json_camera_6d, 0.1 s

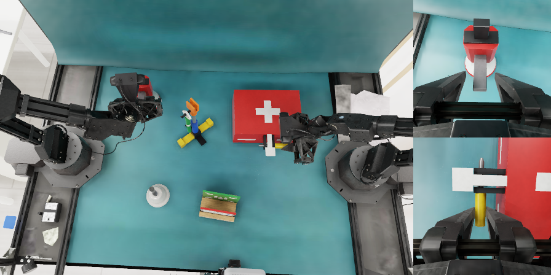R 249 25 959, -42 30 85, 0 -94 34, 15. L -208 -115 945, -4 -42 91, 100 -7 2, 41. Camera 988, 0 -34 -94
{"right": {"position": [0.249, 0.025, 0.959], "rotation": [-0.905, -0.141, -0.400, -0.001, -0.942, 0.335], "gripper": 0.015}, "left": {"position": [-0.208, -0.115, 0.945], "rotation": [-0.057, -0.903, -0.425, 0.997, -0.071, 0.015], "gripper": 0.041}}

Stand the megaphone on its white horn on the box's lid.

{"right": {"position": [0.248, 0.025, 0.958], "rotation": [-0.902, -0.145, -0.406, -0.001, -0.941, 0.338], "gripper": 0.000}, "left": {"position": [-0.209, -0.120, 0.955], "rotation": [-0.056, -0.903, -0.426, 0.998, -0.069, 0.015], "gripper": 0.042}}
